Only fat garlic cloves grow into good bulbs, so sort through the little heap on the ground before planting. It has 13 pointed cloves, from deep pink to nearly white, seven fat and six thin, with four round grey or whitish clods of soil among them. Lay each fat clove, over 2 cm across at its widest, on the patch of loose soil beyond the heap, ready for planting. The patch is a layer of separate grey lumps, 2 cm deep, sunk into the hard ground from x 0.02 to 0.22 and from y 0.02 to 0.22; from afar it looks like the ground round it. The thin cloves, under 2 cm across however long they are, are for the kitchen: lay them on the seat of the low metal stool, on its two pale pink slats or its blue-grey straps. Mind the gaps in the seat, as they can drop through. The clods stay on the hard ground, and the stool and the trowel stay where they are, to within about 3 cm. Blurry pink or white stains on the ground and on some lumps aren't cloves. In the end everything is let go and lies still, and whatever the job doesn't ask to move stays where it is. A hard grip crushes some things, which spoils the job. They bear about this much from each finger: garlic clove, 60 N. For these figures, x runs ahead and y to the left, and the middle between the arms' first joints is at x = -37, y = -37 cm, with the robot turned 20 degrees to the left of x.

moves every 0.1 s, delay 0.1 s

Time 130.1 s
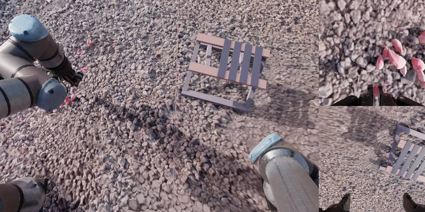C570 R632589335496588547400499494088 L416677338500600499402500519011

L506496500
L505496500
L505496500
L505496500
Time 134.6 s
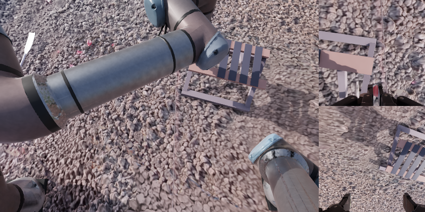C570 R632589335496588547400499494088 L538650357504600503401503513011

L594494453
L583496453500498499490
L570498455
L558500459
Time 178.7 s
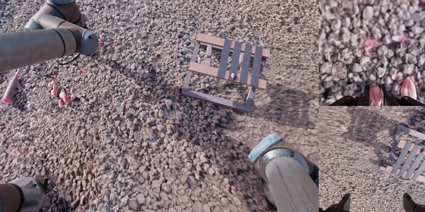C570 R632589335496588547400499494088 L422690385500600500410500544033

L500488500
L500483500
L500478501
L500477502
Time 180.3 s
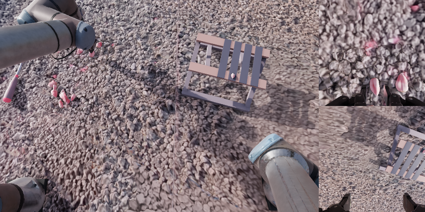C570 R632589335496588547400499494088 L421682385500600500410500544031

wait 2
L500500494
L500495477500503500500
L498490452500506500500
L495485424500510500500
L489484400500514500500
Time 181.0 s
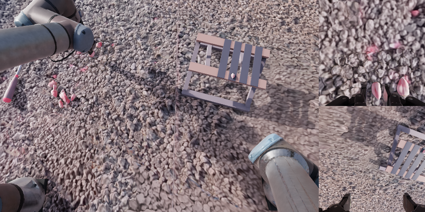C570 R632589335496588547400499494088 L421680378500600500412500547031

L482486382500516500500
L475491374500517500500
L478496401500513500500
L475501407500513500500
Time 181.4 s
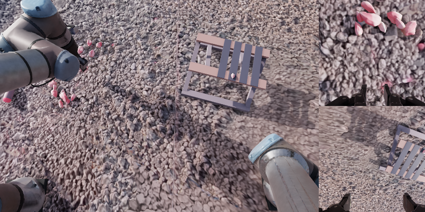C570 R632589335496588547400499494088 L417676350500600500418500558031

L476505419500511500500
L479506434500509500500
L485506453500506500500
L490504471500504500500
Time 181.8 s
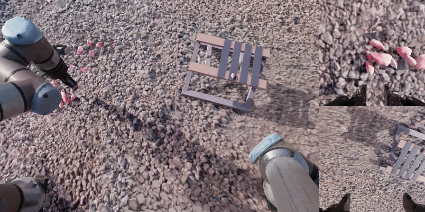C570 R632589335496588547400499494088 L412677332500600500423500564031

L495503485
L498502492
L499501496
L500501498
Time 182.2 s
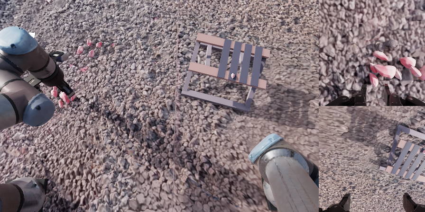C570 R632589335496588547400499494088 L411677329500600500425500566031

hold
hold
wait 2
L500501500499500500508
L500502500499500500507
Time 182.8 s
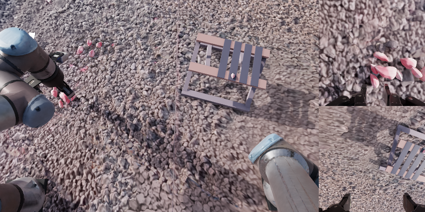C570 R632589335496588547400499494087 L411678328500600500425500566031

L500504501499497501496
L500505501500495501500
L500507501500492500492
L500509501500491500490
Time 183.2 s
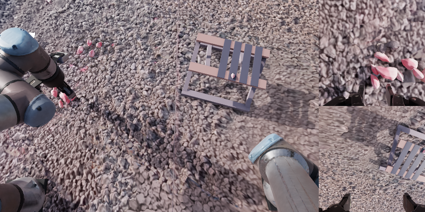C570 R632589335496588547400499494087 L411679329500600500423500563030

L500512501500493500500
L499514500500495500500
L499515500500497500500
L499516500
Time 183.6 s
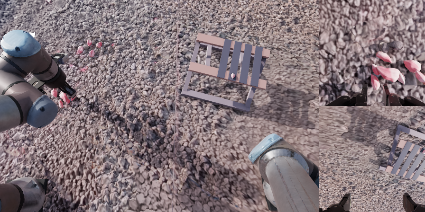C570 R632589335496588547400499494087 L411681329500600500420500560029

L499516500
L499517500
L499515500
L499514500
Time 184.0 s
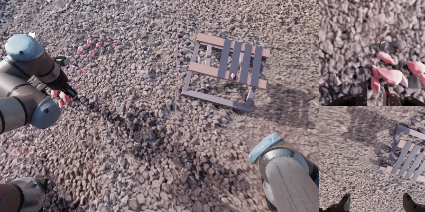C570 R632589335496588547400499494087 L411685329500600500420500560029

L499511500
L499509500
L499506500
L499504500
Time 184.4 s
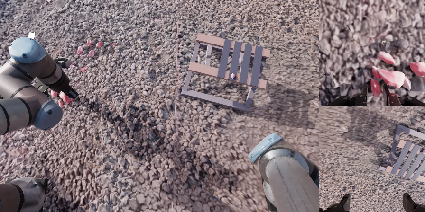C570 R632589335496588547400499494087 L411688329500600500420500560029

L499503500500499500471
L499502500500499500471
L499501500500499500471
hold
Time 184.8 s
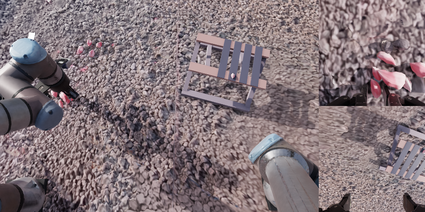C570 R632589335496588547400499494087 L411688329500600500419500559019

L500499499500500500482
L499497499500500500484
L500497500500500500484
L500498500500500500484
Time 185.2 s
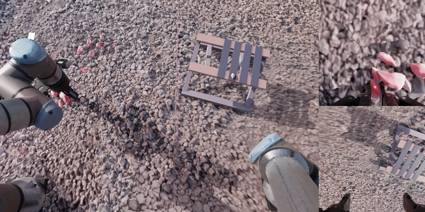C570 R632589335496588547400499494087 L411688329500600500419500559016

L500498500
hold
L500498501
L500498501
L500495501
L501493501
L501489500
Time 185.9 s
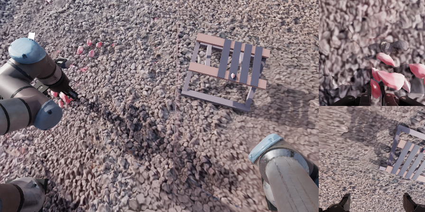C570 R632589335496588547400499494087 L411687329500600500419500559016

L501485500
L500483500
L500481500
L500480500
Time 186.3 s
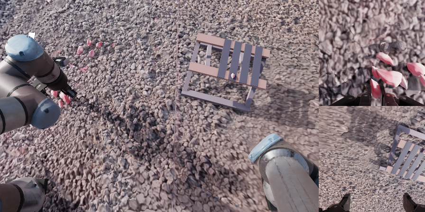C570 R632589335496588547400499494087 L411683329500600500419500559016

L500480500
L500480500
L500480500
L500484500
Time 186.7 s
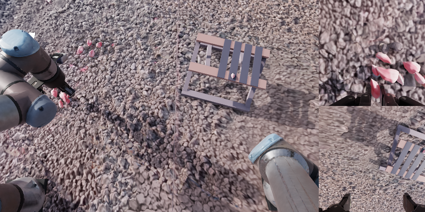C570 R632589335496588547400499494087 L411678329500600500419500559016

L500489500
L500494500
L500497500
hold
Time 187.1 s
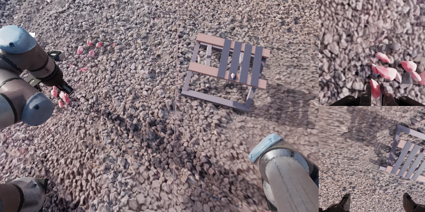C570 R632589335496588547400499494087 L411676329500600500419500559016

hold
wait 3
L503500502
L510497507
L521493515
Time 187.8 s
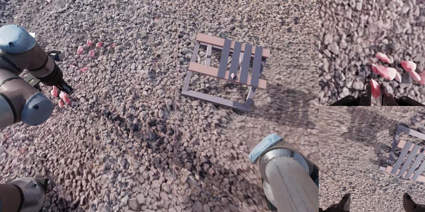C570 R632589335496588547400499494087 L411676329500600500419500559016

L535489523
L550483533
L565479540500499500490
L580475547
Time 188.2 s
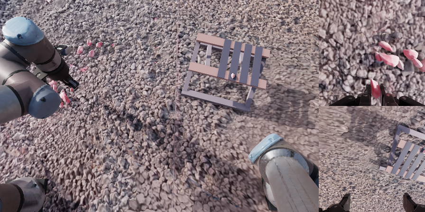C570 R632589335496588547400499494087 L420673335500600500419500559016

L594472550500498500490
L607470552
L619468550
L595476537
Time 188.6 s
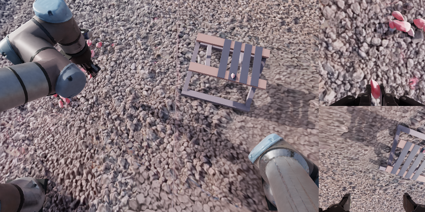C570 R632589335496588547400499494087 L443665348500600500418500558016

L602476533500498501490
L610477529
L625476527500497501490
L600482519
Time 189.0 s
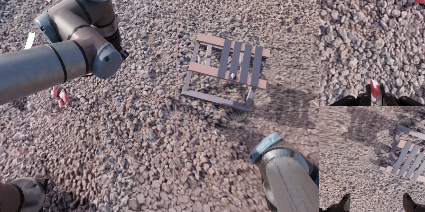C570 R632589335496588547400499494087 L468659357500600500418500557016

L607482514
L613483507
L624483501500498500490
L599488499
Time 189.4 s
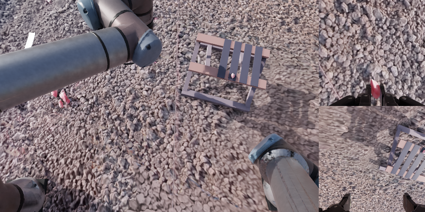C570 R632589335496588547400499494087 L495654361500600500417500555016

L602489492
L603491485
L608492478500498500490
L610494471
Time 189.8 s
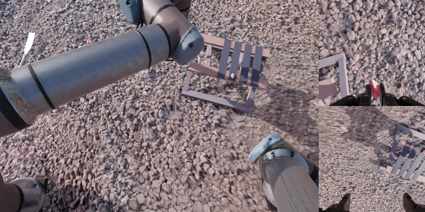C570 R632589335496588547400499494087 L524651359500600500416500554016

L605496466
L596499462499498500490
L585501461
L572502462
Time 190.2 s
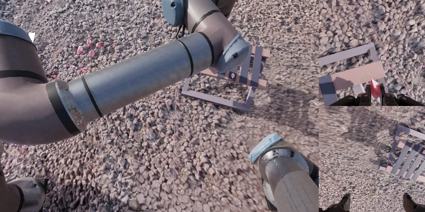C570 R632589335496588547400499494087 L546650352500600500415500553016

L559503465500498501490
L546503471
L533503478
L520503486
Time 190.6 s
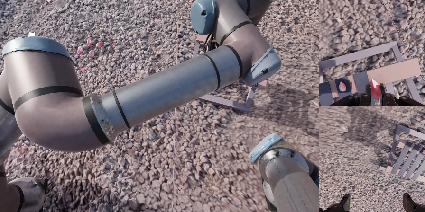C570 R632589335496588547400499494087 L559650345500600500415500552016

L512503491
L506503495
L503502497
L501502498
